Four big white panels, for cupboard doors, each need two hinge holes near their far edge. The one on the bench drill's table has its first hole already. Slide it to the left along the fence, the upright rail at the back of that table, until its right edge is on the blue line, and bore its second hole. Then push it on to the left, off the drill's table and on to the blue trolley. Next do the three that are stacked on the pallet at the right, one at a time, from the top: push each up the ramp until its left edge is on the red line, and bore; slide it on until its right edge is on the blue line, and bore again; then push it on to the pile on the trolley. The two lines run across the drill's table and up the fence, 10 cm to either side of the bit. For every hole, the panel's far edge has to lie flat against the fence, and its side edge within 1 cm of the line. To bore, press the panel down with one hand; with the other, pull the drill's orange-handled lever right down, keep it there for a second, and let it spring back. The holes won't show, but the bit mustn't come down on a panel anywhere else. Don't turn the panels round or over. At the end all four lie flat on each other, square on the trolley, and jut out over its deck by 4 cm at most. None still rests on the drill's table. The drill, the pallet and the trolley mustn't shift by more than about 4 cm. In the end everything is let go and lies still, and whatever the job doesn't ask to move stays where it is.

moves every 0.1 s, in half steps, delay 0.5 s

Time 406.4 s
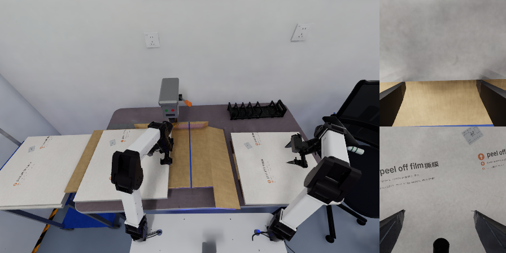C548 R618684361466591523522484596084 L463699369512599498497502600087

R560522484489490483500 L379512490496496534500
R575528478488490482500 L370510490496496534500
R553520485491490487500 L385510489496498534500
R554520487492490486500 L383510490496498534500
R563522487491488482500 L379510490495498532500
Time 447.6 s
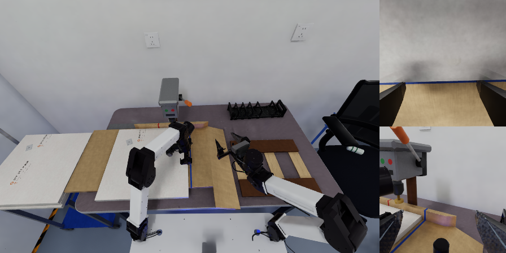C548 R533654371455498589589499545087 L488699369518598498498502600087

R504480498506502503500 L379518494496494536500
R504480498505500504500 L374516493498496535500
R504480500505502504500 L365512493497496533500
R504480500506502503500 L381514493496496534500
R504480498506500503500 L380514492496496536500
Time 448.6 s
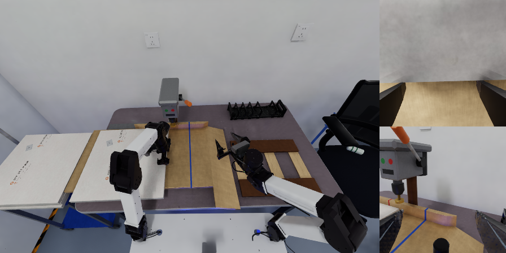C548 R533654371454498589589499546087 L459700369510600498497502600087

R505480497506502503500 L370508490496496531500
R504480500505502504500 L386508490496496534500
R504482498505500504500 L383508490496496534500
R504482498505500504500 L381506489496498531500
R504482500506502503500 L372506489495496530500
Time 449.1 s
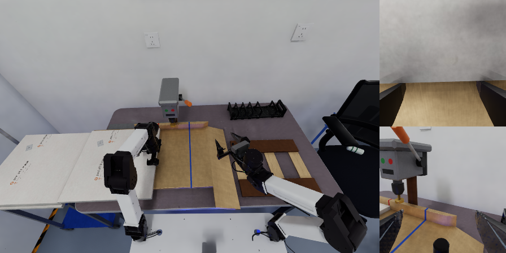C548 R532654371454498589589499546087 L446700368505600498497502600087

R504482500506502503500 L391504490496496531500
R504480498506500503500 L388504490496496531500
R505480497506500506500 L386504490495498530500
R505480497505502504500 L373502491495496530500
R504480498506502503500 L391502490495496530500
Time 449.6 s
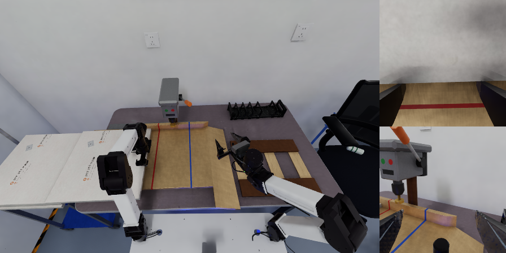C548 R533654371454498589589499546087 L429701368502600498497502600087

R504480498506500503500 L389500491496496531500
R504480500506502503500 L384500491497496529500
R504480500506502506500 L374498493497496529500
R504480500506502506500 L392498492497496529500
R504478500507500505500 L391498490496496531500
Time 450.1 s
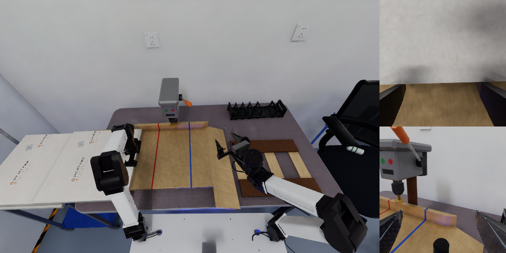C548 R533654371454498589589499546087 L414701367497600498497502600087

R504478498506500503500 L389496491496498527500
R504478498506502503500 L375496492496496527500
R504480498505502504500 L392496492496496527500
R504480498505500504500 L391494490497496529500
R506480499506502503500 L389492491497496524500
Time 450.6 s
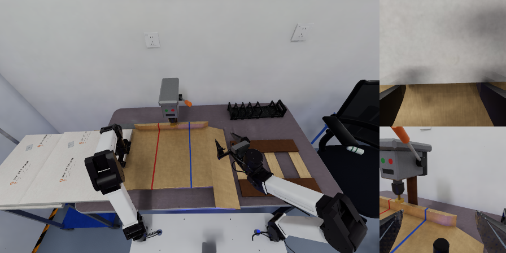C548 R532654371454498589589499546087 L399702366492600497496502600087

R506478499506502503500 L377492491497496524500
R506478499507502505500 L395494490498496526500
R504480500506500506500 L394494488496496527500
R504480498505500504500 L393494491497496524500
R504480500506502503500 L382494491497496524500
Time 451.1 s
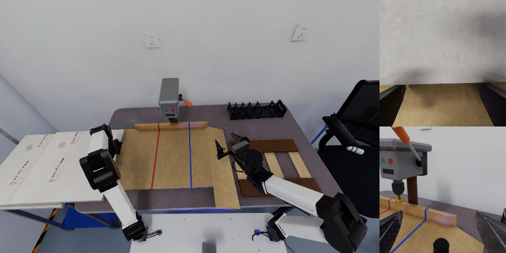C548 R532654371454498589589499546087 L385702366489599497497503600087

R504480498506502503500 L397492489497496524500
R504478498507500505500 L394490488497496529500
R504478498506500506500 L392492489497496529500
R504480498505500504500 L379492490498496530500
R504480498505502504500 L394492488498496530500
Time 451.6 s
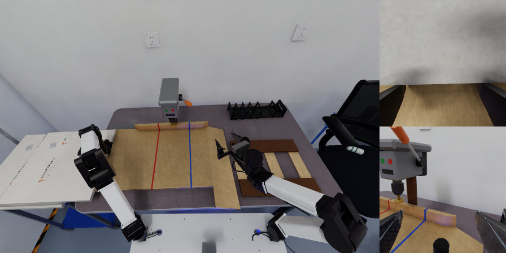C548 R533654371454498589589499546087 L371702366486599497497503600087

R504480498506502503500 L390490486497494533500
R504478498507500505500 L385488489496494531500
R506478499507500505500 L381488489497494533500
R506480499506502503500 L376488484496494539500
R504480498505502504500 L384488482495494541500
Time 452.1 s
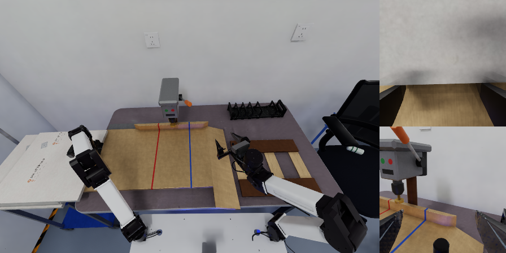C548 R533654371454498589589499546087 L356702365480598497497502600087

R504480498505500504500 L398488484496494539500
R504480498505500504500 L420488486496494531500
R504480500506502503500 L427488487496494527500
R504480500506502503500 L429488486496492527500
R504478498507500505500 L429488486498492526500
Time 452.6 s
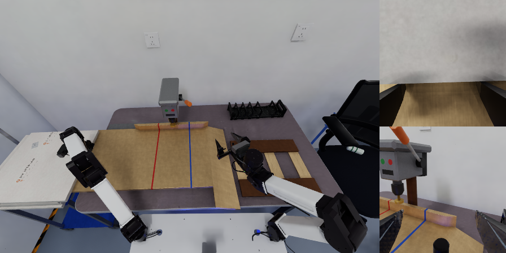C548 R533654371454498589589499546087 L341702365471596497497502600087

R504478498507500505500 L429488486498492526500
R504478498507500505500 L431488485498492526500
R504482498505502504500 L432488484496492527500
R504482500505502504500 L435488485497494524500
R504482498505500504500 L440488485497494524500
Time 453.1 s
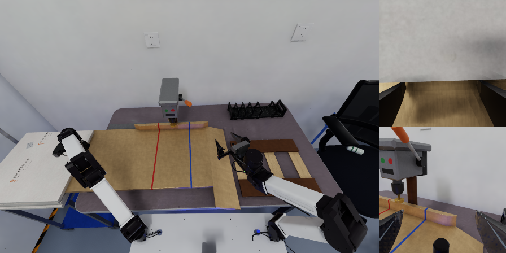C548 R533654371454498589589499546087 L334702365463593497498502600087

R504482500505500504500 L444488484498494522500
R504482500505502504500 L447488485498492522500
R504482498505502504500 L451488485499492519500
R504482498505500504500 L454488486499492519500
R504482500505500504500 L454490486499492519500
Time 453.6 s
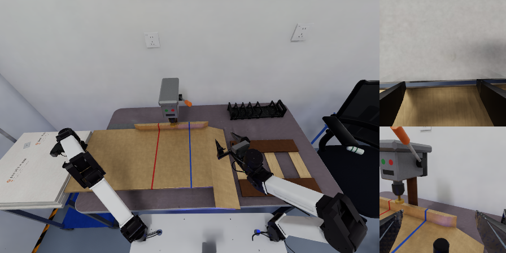C548 R532654371454497589589499546087 L329702365458591497498503600087

R504482500505502504500 L454488486499492519500
R504482498505502504500 L454488486499492519500
R504480498505500504500 L454488486499492519500
R504482500505500504500 L454490486499492519500
R504480500506502503500 L454488486499492519500
R504480498506502503500 L454488486499492519500
R504478498506500503500 L454490486499492519500
R504478498506500506500 L454490486499492519500
R504480498506502506500 L454488486499492519500
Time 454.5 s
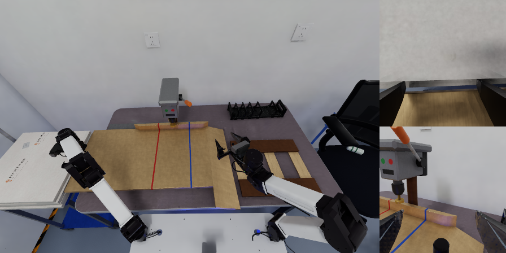C548 R533654371454498589589499546087 L328702365457590497498503600087

R504480500506502503500 L454488486499492519500
R504478498506500503500 L454490486499492519500
R504480500506500503500 L454490486499492519500
R506480499505502504500 L454488486499492519500
R504478498506502506500 L454488486499492519500
R504480498506502503500 L454488486499492519500
R504478498507500505500 L454488486499492519500
R504478500507502505500 L454490486499492519500
R504478500506502503500 L454488486499492519500
R506480499505502504500 L454488486499492519500
R504482498505500504500 L454490486499492519500
R504480500506500503500 L482476483499492519500
R504480500506502503500 L508462477499492519500
R504480500506502503500 L532450476499494514500
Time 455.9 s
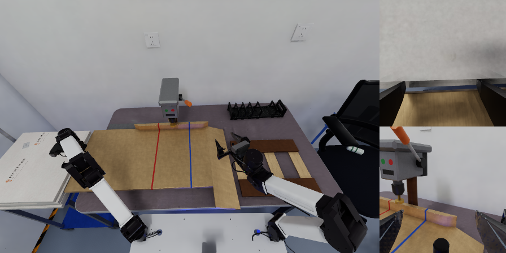C548 R532654371454498589589499546087 L328702365457590497498503600087

R504480498505500504500 L530462493502496508500
R504480498506500506500 L540472494
R504480498506502503500 L550474480
R506478499507502505500 L555462475
R504480498506500503500 L539468484
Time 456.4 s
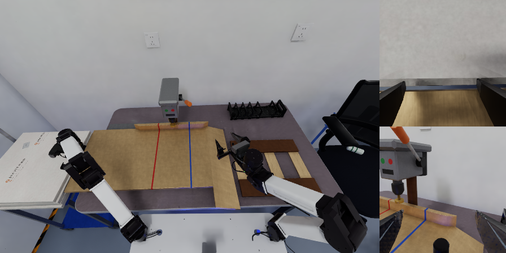C548 R533654371454498589589499546087 L329698361452587494495505600087

R504480498505500504500 L533478485
R504480500505502504500 L530484484
R506480499506502503500 L529480487
R504480500507502505500 L522482490
R504480498507500505500 L518488491
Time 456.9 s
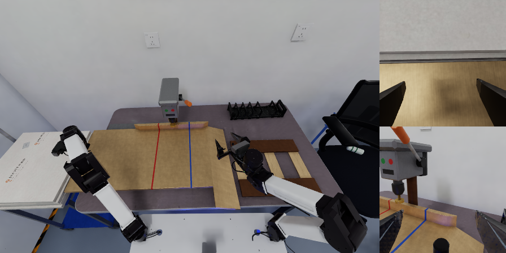C548 R532654371454498589589499546087 L341690358450586494495504600087

R505480497506500503500 L513490491
R505480497505502504500 L511492494
R504480498505502504500 L511492494
R504482498505500504500 L511492494
R504480500505502504500 L511490494
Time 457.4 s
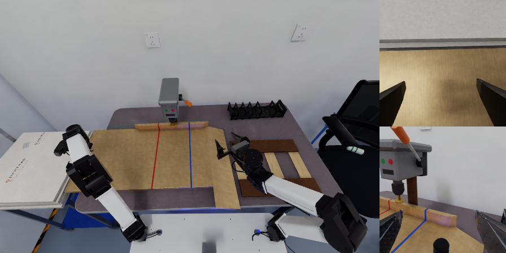C548 R532654371454498589589499546087 L348685355450586494495504600087

R504480500505502504500 L507494496
R504480500506500503500 L504498498
R504480498506500503500 L499498498
R504480498506502503500
R504480498505502504500
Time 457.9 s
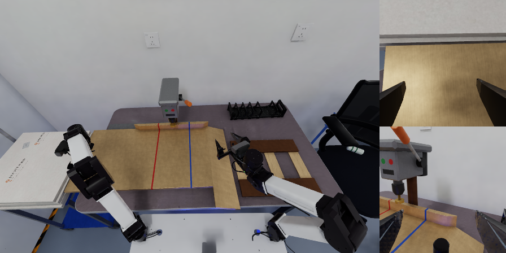C548 R532654371454498589589499546087 L351683353450586494495504600087

R504480498505500504500
R504480500506502503500
R504480500507502505500
R504480500507500505500
R505478497506500503500
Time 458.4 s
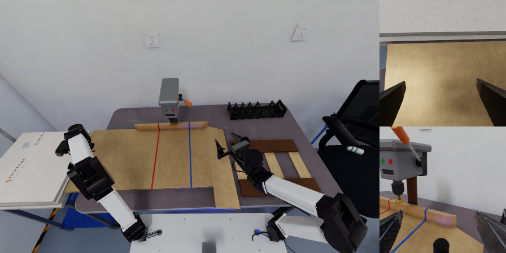C548 R533654371454498589589499546087 L352683353450586494495504600087

R505480497505502504500
R504480498505502504500
R504482498505500504500
R504482500506502503500
R504480500506502503500
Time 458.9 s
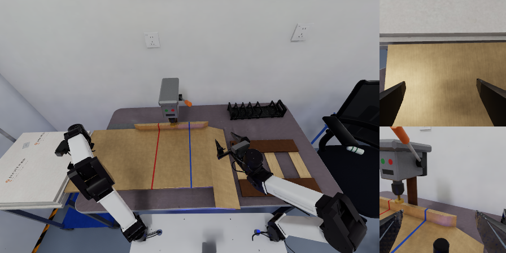C548 R533654371454498589589499546087 L351683353449586494494504600087

R504480500505500504500
R504480498505500504500
R504480498506502503500
R504480498506502503500
R504480498507500505500
R506480499506500506500
R506480499505502504500
R504480498505502504500
